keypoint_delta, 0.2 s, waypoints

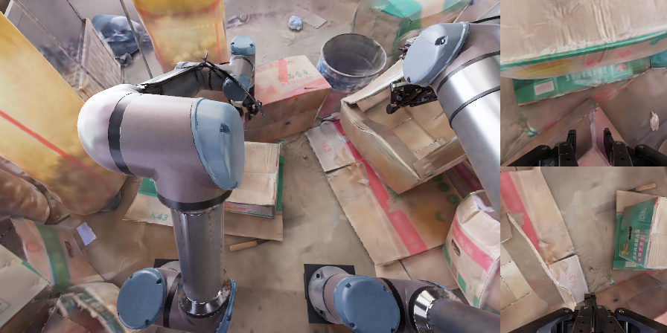R 378 440 378, -14 98 15, -99 -15 6, 0. L -30 709 576, -1 100 -3, -95 0 33, 37. Camera 945, -1 91 42, 100 1 0

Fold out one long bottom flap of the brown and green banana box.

R500500500496500501505501500 L500501505503500498495500500
